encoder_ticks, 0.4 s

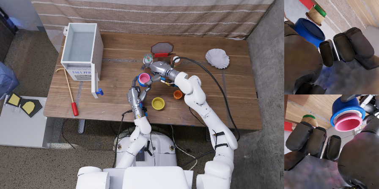R joints -27 -35 -30 -122 -26 -19 51, 543 24 271, -8 49 -87, -99 -17 -1, 83, tips -61 -117 234, -63 -215 234, -22 -142 136, 2 -144 130, 17 -149 127. L joints 71 -3 28 -102 35 5 50, 542 31 212, 81 -57 -16, 58 82 -1, 64, tips -79 133 216, -81 211 217, -40 149 120, -16 154 117, 1 158 112. Camera 50 49 1221, 38 0 -93, 2 -100 1
1746,1651,1703,659,1757,1834,2629,83,-61,-117,234,-63,-215,234,-22,-142,136,2,-144,130,17,-149,127,2853,2019,2363,888,2447,2101,2617,64,-79,133,216,-81,211,217,-40,149,120,-16,154,117,1,158,112

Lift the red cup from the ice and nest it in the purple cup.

1734,1650,1695,668,1752,1846,2615,85,-61,-117,234,-63,-214,234,-22,-142,136,2,-144,130,17,-149,127,2853,2019,2363,888,2447,2101,2617,47,-79,133,216,-82,212,216,-40,149,120,-16,154,117,1,158,112
